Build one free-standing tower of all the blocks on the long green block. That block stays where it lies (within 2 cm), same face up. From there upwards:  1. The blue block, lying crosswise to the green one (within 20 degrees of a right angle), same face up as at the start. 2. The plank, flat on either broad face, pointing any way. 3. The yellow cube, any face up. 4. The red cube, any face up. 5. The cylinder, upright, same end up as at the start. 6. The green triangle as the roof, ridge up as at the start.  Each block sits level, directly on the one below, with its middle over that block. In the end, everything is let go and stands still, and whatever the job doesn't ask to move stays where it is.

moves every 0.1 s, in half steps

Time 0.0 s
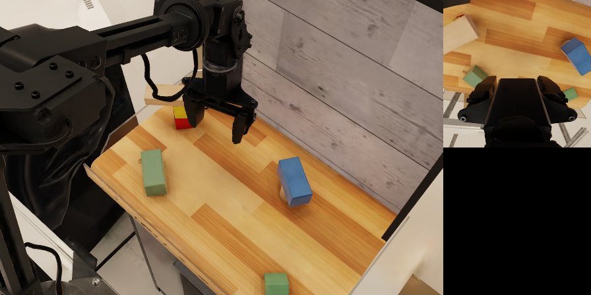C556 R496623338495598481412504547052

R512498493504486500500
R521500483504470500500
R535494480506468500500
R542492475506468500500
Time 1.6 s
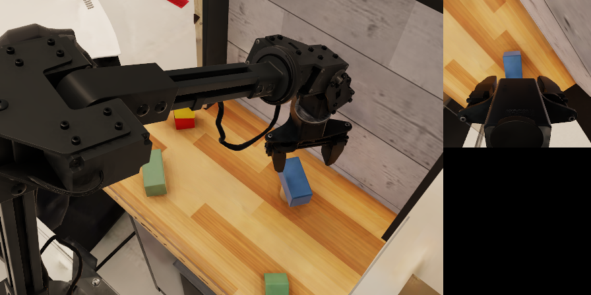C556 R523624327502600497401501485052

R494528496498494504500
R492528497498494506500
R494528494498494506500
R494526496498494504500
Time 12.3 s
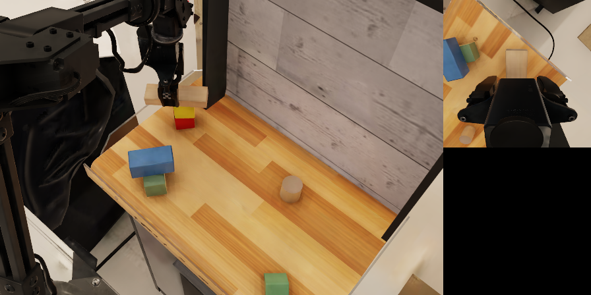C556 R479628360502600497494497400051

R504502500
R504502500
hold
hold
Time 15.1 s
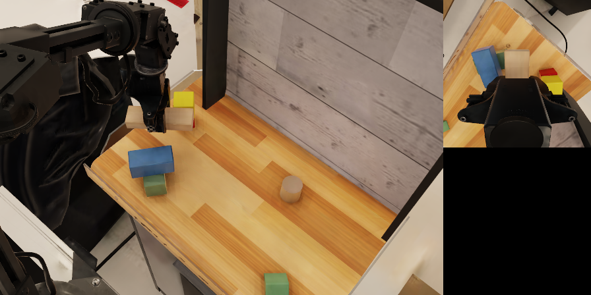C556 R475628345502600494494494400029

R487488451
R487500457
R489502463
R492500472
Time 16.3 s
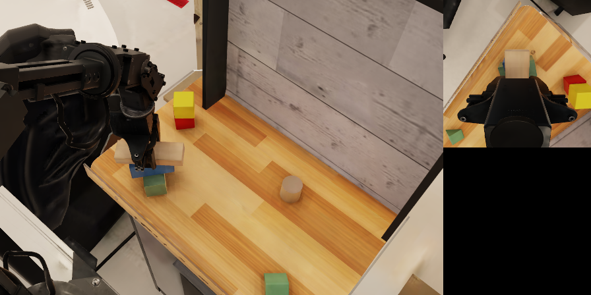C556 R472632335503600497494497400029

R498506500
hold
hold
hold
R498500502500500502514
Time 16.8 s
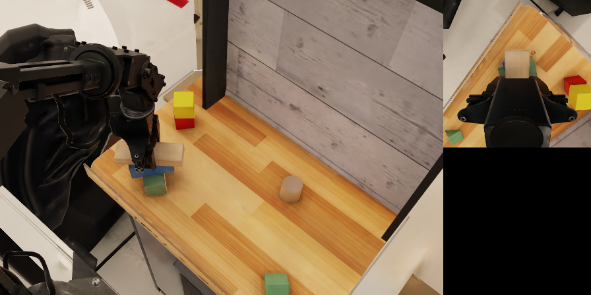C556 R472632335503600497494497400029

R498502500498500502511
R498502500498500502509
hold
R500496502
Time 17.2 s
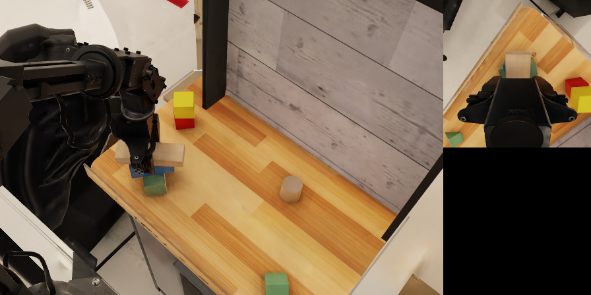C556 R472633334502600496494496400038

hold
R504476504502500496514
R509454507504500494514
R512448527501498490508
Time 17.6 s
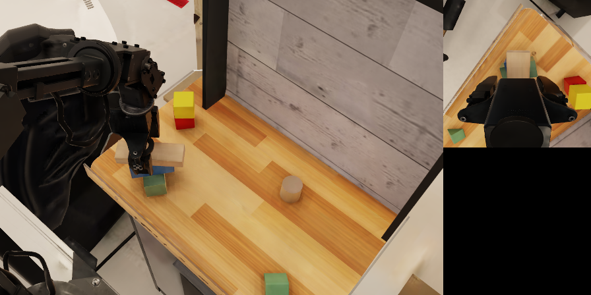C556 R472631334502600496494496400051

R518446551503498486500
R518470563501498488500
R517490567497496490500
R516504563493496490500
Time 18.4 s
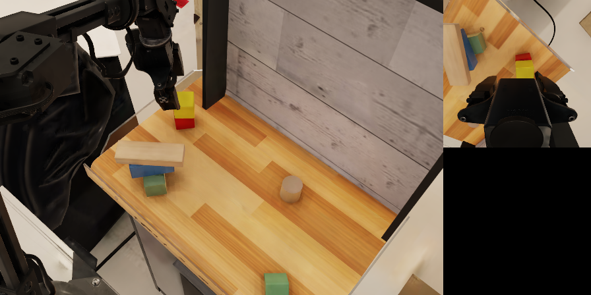C556 R480625357516599499496500400051

R508512524498498494500
R503514512
R502516506
R502514506
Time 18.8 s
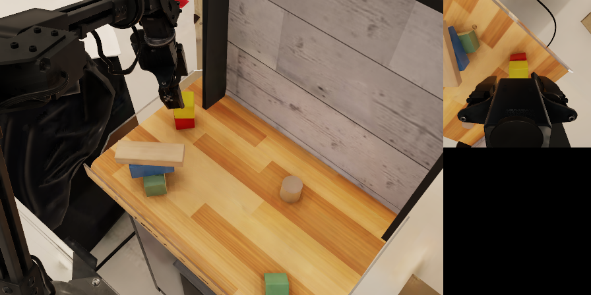C556 R480628359517599498497498400051

R503514508500498496500
R505512510502498494500
R503514508
R503508508
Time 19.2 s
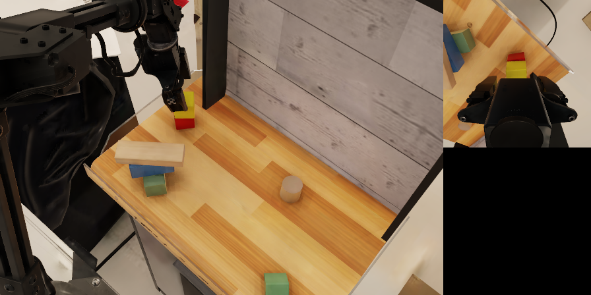C556 R481630360518598497497498400051

R500504506
R500500504
R500498504
hold
hold
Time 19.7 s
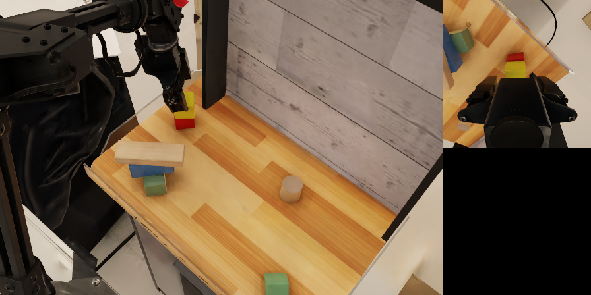C556 R482631360519598497497498400051

hold
hold
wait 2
R500506498
R502512496
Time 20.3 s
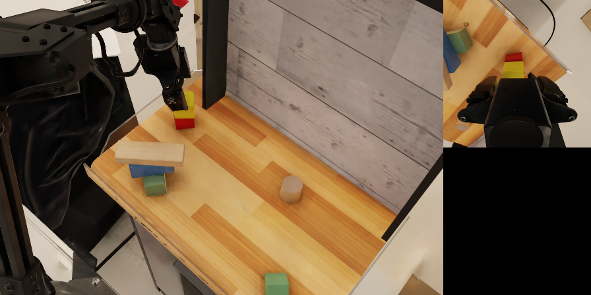C556 R481631361519598498497499400051

R501514492496502500500
R501514492
R501516490
R501516490
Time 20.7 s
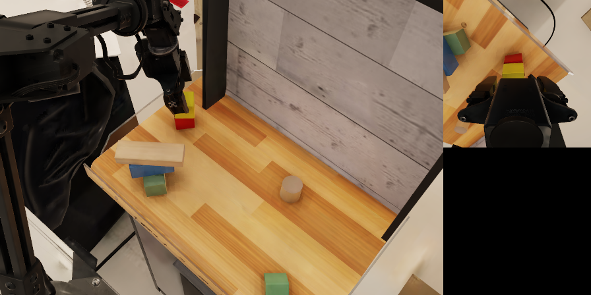C556 R482633361520598498497499400051

R503516492
R506516494
R506516494
R506516494
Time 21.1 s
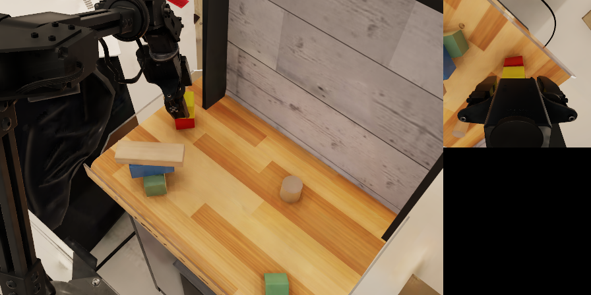C556 R482636361520598499498499400051

R504516494496500500491
R506516494496502500491
R506516494498502500494
R506510494500502500460
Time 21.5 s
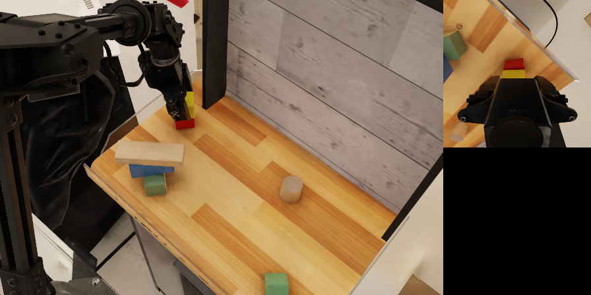C556 R482638361520598498498498400044

R504504494498502500460
R504502494498502500472
R504502494498502500472
R504502496498502500472
R504502494
R502502494
R502500496
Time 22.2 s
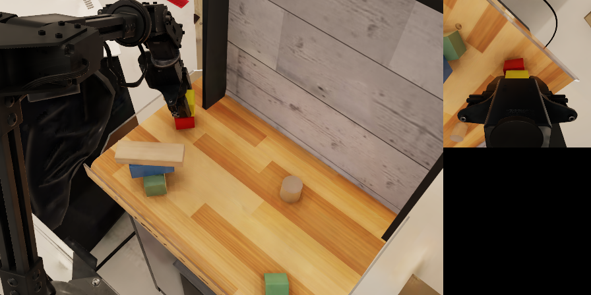C556 R482638361520598498497498400029

R502502496
R502502496
hold
R496478502502498500490
R492456505
R482440477
R473430456504498502490
R470436442
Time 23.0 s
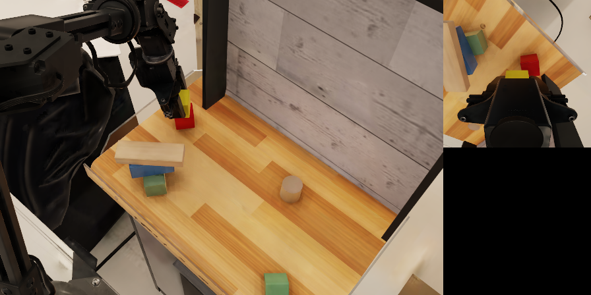C556 R480630353521598496496496400029

R472448444504500500490
R468454444
R476468468
R478480467
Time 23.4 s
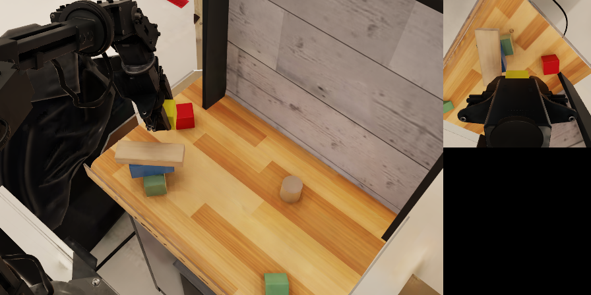C556 R477624344521598496497497400029

R477488457
R475486460
R480486471506498500490
R485488483506498500490
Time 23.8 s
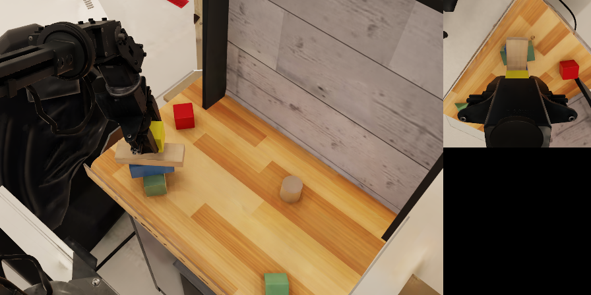C556 R474624335520598494496495400029

R490500497506496500490
R492510505
R492512505
R492512505
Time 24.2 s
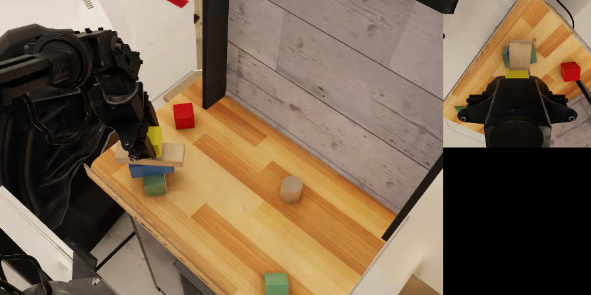C556 R473625334521598496496497400029

R494510506502498500490
R494512504
R494514502
R494508504
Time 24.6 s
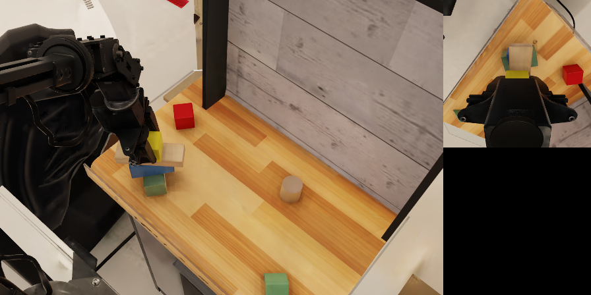C556 R473627334520598496496497400029

R496502506
R496502504
R494502504
R496502504
R496500506
R496500504
R496500504
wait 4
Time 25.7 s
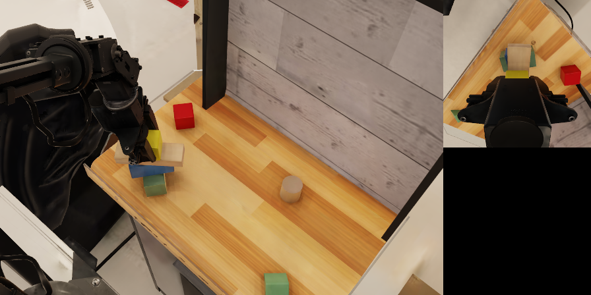C556 R472627334521598497497498400029

R498500500498500500514
R500500500498500500511
R500500500500498500509
hold
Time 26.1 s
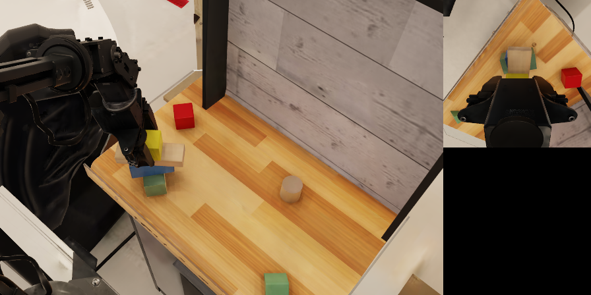C556 R472628334521598496497497400039

R502496502
hold
R498474504502502500514
R493450509506502500514
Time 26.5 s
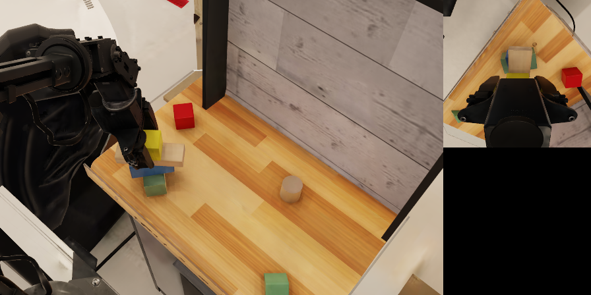C556 R472627334521598496497497400047

R491428517504496502508
R490416529502490502500
R501454548500490502500
R512494561500492502500
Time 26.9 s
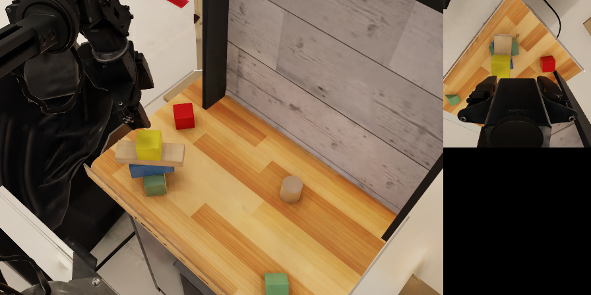C556 R472614341522598501502501400051

R518514563494494502500
R520534555494494502500
R521548549496494502500
R523556547496494500500
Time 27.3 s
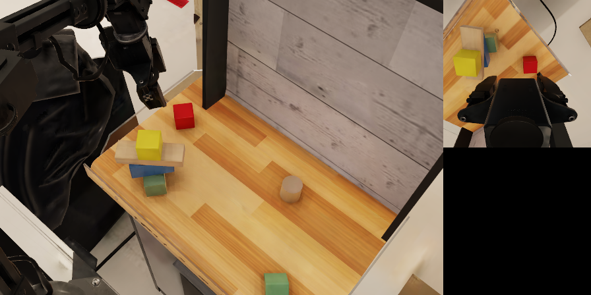C556 R475619352521598500508499400051

R518536531
R517540519498496500500
R517546521500494500500
R517550517498494500500
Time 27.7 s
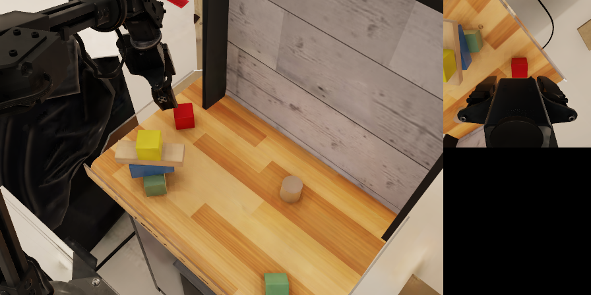C556 R477628359521598501512499401051

R517542511
R513528507
R510522501498498500500
R508522499
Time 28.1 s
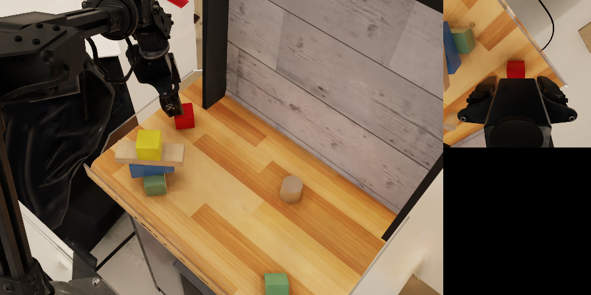C556 R479633360520598501513498401051

R506522498498496500500
R508518495
R506518496
R508518495496498500500
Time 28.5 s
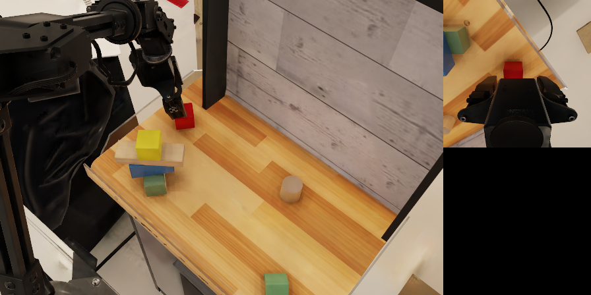C556 R479636361520598502515499401051

R508520493
R506516494
R506510494
R506504496
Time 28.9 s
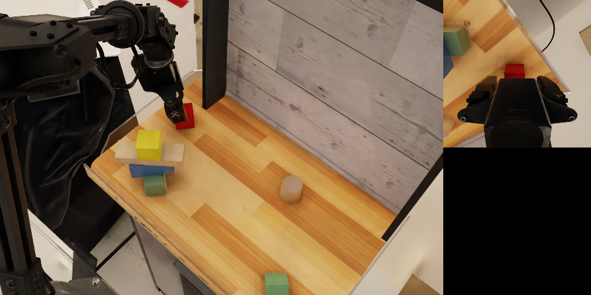C556 R480638361520598501515498401051

R506504496
R506504496
R506504496
R502502498
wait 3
R504506500
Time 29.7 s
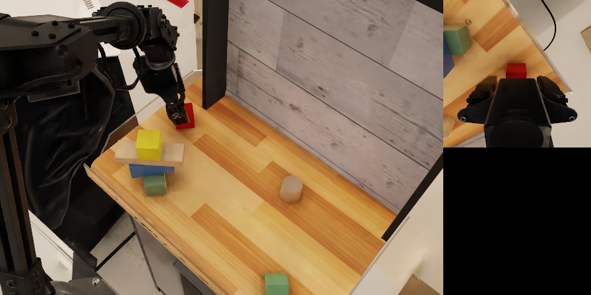C556 R480638360520598500515497401051

R502512500
R502512500
R504512500
R504512498500502500500
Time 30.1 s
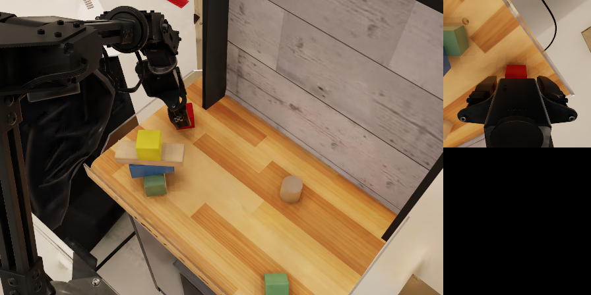C556 R481641360520598501516497401051

R504512498
R502512500
R502514500
R502514498
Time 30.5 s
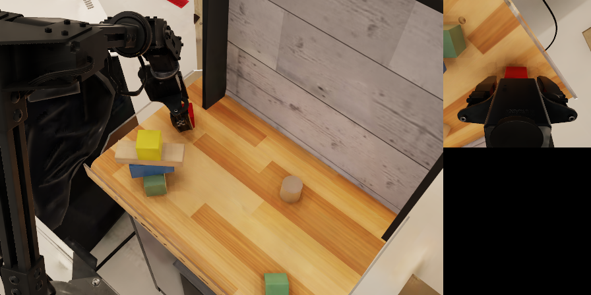C556 R481643360520598501516497401051

R502512500500502502491
R502512500500502500490
R502510500500502500494
R500506500500502500460
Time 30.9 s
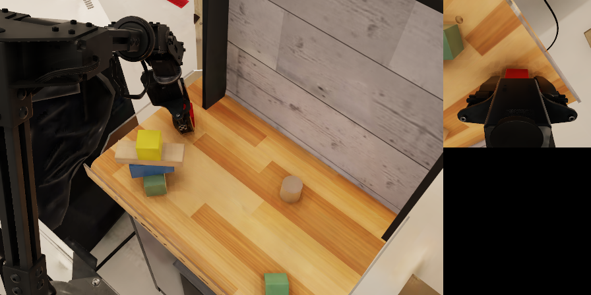C556 R482646360520598500516497401036

R500502500500502500460
R500500502502502500472
R500500502502502500472
R500500500500500500472
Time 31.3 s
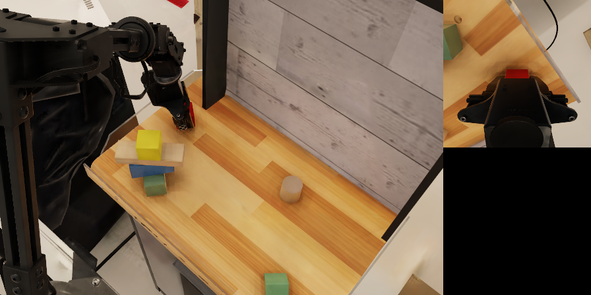C556 R482646361520598501516497401029

hold
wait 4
R498476504502506500490
R501452508504510500490
R493436488500516502490
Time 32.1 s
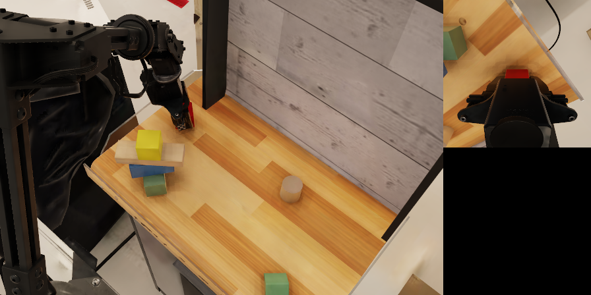C556 R482643359520598498511496401029

R484420473500520502490
R479408457502520500490
R472404444502520500490
R470406436502518502490
